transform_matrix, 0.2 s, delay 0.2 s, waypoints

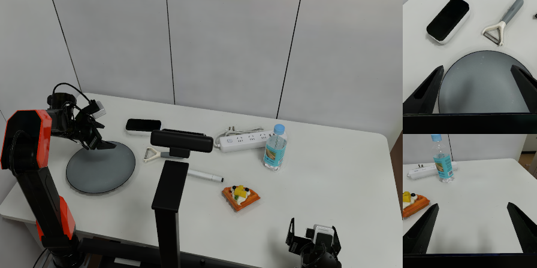R 123 -329 117, 99 0 -11, 0 -100 -5, 94. L 318 316 115, 56 -49 -66, -69 -72 -6, 94. Camera -412 -166 945, 69 16 -71, 22 -98 -1
right matrix: 0.106 -0.005 0.994 0.123 -0.050 -0.999 0.001 -0.329 0.993 -0.050 -0.106 0.117; gripper: 0.094
left matrix: 0.446 -0.695 0.564 0.318 -0.494 -0.717 -0.492 0.316 0.747 -0.059 -0.663 0.115; gripper: 0.094

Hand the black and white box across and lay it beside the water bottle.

left matrix: 0.413 -0.818 0.401 0.386 -0.562 -0.575 -0.594 0.324 0.717 0.019 -0.697 0.093
